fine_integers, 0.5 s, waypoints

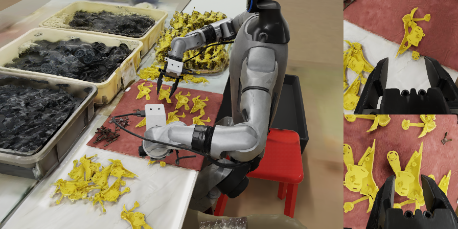R 287 -102 34, 20 46 -86, 95 13 29, 38. L 236 221 58, 22 -55 -81, -93 -37 0, 55. Camera 51 863 687, 17 -78 -60, -98 -21 0
28732,-10221,3445,-18378,-22503,-7589,3813,23594,22127,5840,22337,-15140,7254,5545

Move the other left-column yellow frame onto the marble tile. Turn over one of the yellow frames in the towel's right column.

28721,-10198,3457,-18366,-22508,-7594,0,23830,18965,5004,20955,-16621,6664,5646
